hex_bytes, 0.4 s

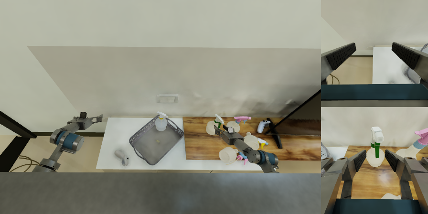R 394 891 486, -3 65 76, 100 0 4, 53. L -405 797 510, -2 70 72, 100 1 1, 93. Base. Camera 1041, 0 81 59, 100 0 0

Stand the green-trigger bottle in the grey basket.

8307DEA8E8058008066C780480580280080080001E800800800
